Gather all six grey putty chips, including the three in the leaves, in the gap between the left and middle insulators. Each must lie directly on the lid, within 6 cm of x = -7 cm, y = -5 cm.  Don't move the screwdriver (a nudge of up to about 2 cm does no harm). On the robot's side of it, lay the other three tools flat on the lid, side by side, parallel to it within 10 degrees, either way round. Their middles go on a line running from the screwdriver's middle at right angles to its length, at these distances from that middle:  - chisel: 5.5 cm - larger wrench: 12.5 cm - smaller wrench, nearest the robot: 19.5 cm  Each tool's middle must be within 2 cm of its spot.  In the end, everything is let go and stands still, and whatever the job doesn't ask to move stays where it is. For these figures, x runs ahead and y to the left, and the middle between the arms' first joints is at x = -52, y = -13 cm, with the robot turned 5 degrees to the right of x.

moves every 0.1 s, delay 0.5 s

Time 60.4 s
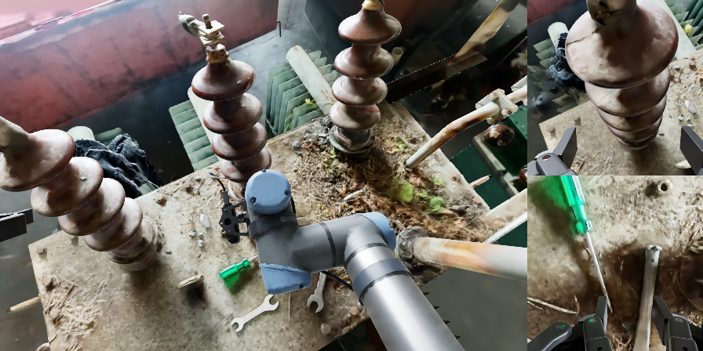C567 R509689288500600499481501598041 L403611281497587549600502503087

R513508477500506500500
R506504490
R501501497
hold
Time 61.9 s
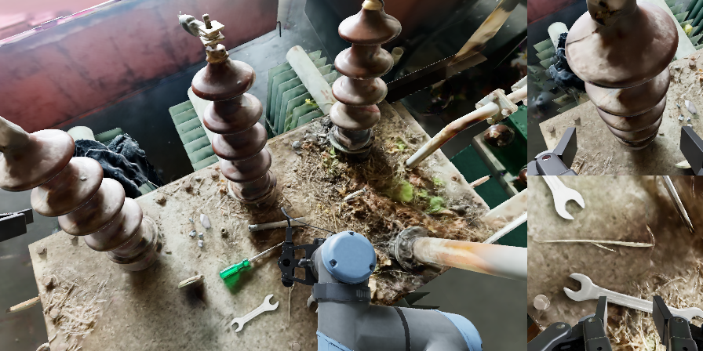C567 R536688267500600499506501600041 L403611281497587549600502503087

R498511607500497500500
R497522604500497500500
R495530600500496500500
R494537592500497500500
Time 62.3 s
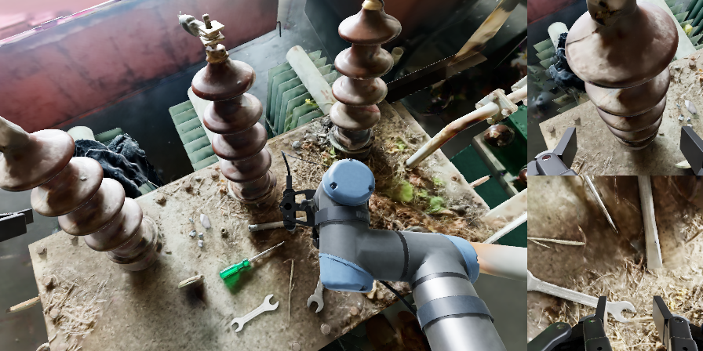C567 R537682296500600500502500600041 L403611281497587549600502503087

R493541582500497500500
R494542568
R494538556501498500500
R495531540
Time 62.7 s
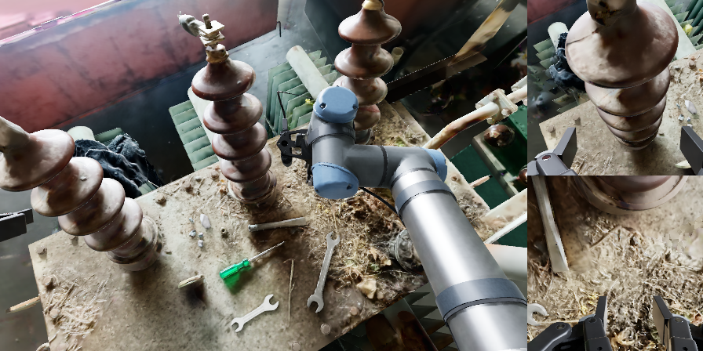C567 R536686334500600499499501600041 L403611281497587549600502503087

R496520525
R499509511
R499502503
hold
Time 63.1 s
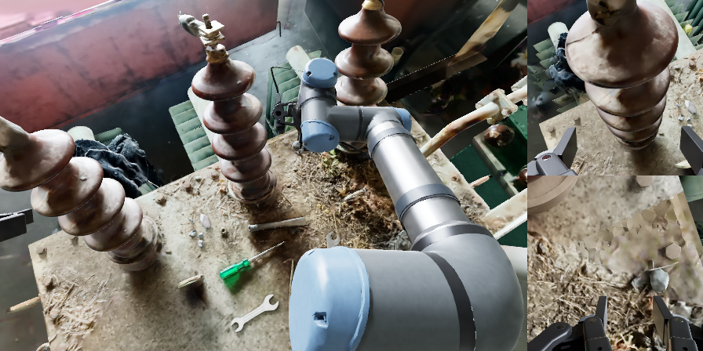C567 R535700363500600499495501600041 L403611281497587549600502503087

hold
hold
R500506500500494500500
R500512499500490500500
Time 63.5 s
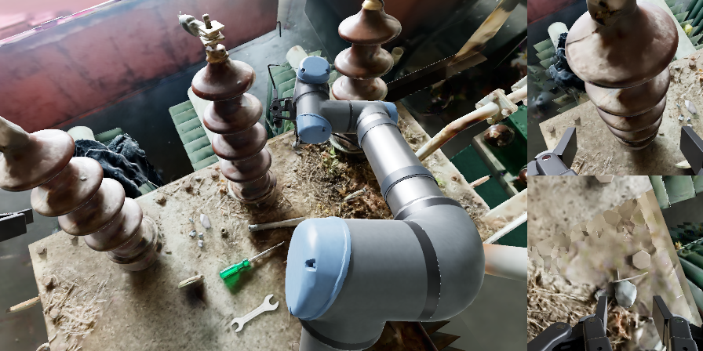C567 R534707371500600500494500600041 L403611281497587549600502503087

R500512498500490500500
R500512498500496500500
R500511499
R500510500
R500509500
R500508500
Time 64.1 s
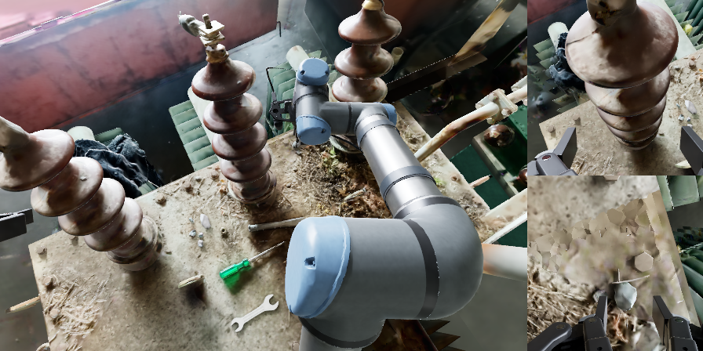C567 R533709371500600500487500599041 L403611281497587549600502503087

R500508500
R500506499
R500504499499500500460
R500502499499500500460
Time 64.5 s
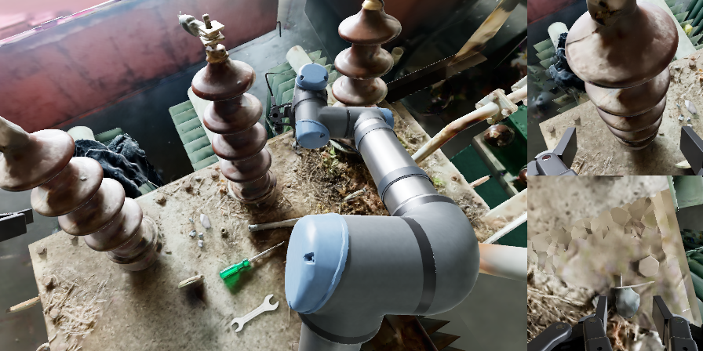C567 R533712371500600500485500599041 L403611281497587549600502503087

R500501499499500500460
R500501499500500500472
R500501499500500500478
R500501500500500500478
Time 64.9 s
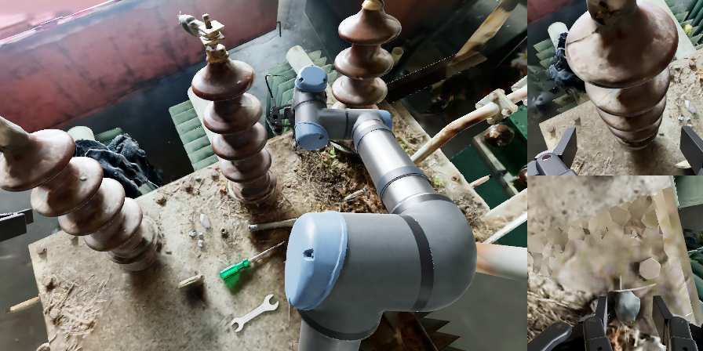C567 R533714371500600500485500599041 L403611281497587549600502503087

R500500500500500500478
hold
hold
hold
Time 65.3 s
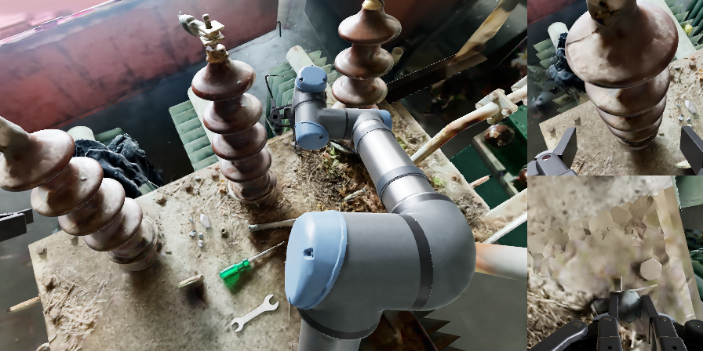C567 R533714371500600500485500599022 L403611281497587549600502503087

hold
R500494500
R500488500
R500489500
R500486501
R500485501
R500481501
R500487501
R500493501
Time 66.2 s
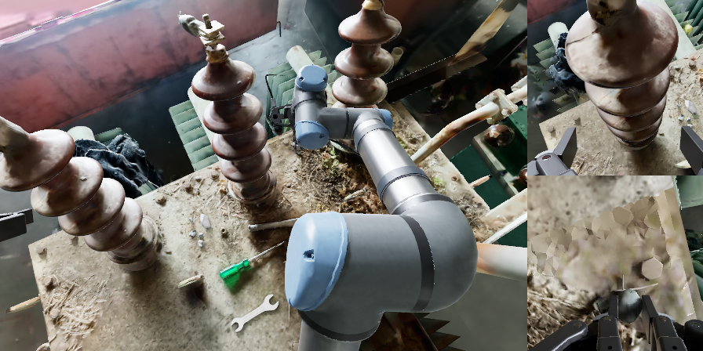C567 R533713371500600499485501599022 L403611281497587549600502503087

R500497501
R500497501
R500497501
R500497501
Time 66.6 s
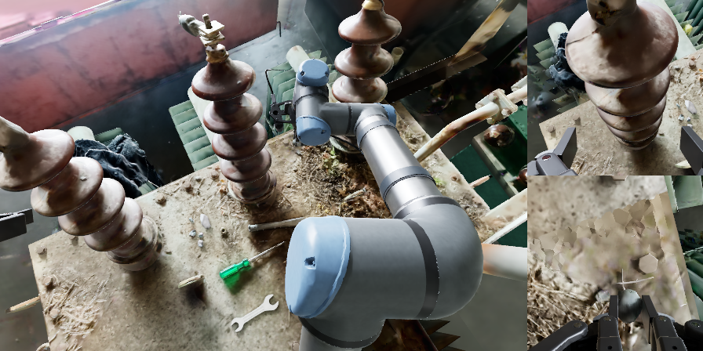C567 R533708371500600499485500599022 L403611281497587549600502503087

R500498501
hold
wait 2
R502496497
R507488487500501500490
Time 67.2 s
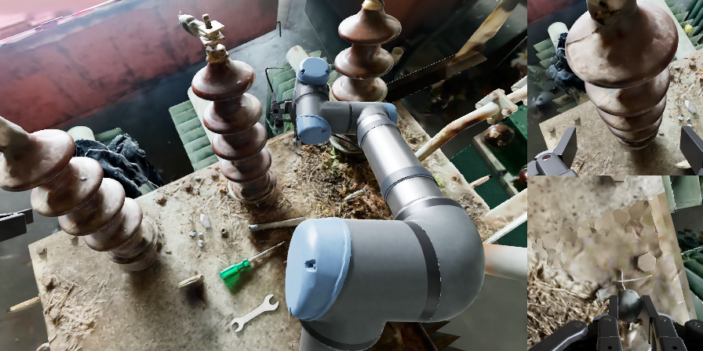C567 R533707371500600500485500599022 L403611281497587549600502503087

R513477471500503500490
R519468453499504500490
R522462438499505500490
R524461424499506500490
R523463412500507500490
R521469403500507500490
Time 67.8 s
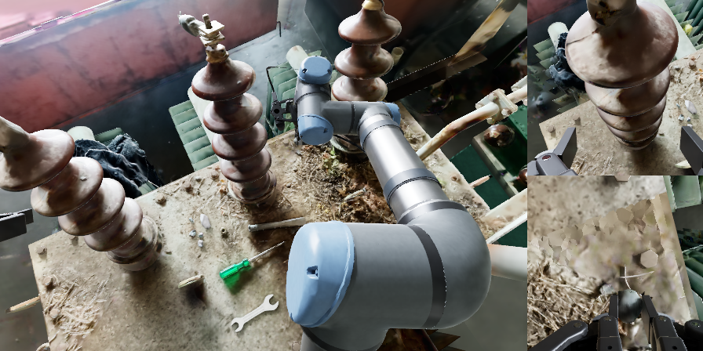C567 R535704368500600500485500599022 L403611281497587549600502503087

R517477398500507500490
R513487398500507500490
R508496401500507500490
R505505407500507500490
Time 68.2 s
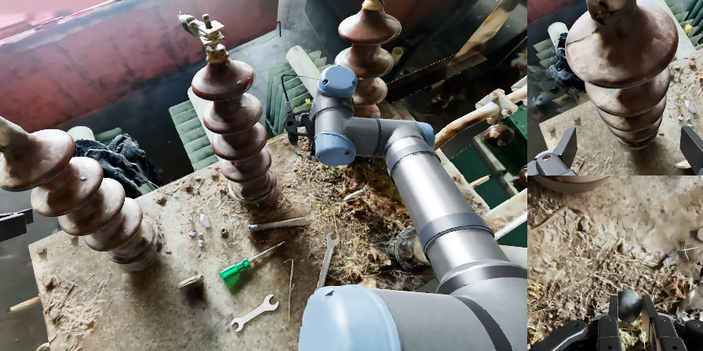C567 R542690345500600499492501600022 L403611281497587549600502503087

R502512418500506500490
R500515432500505500490
R498515450500503500490
R498510469
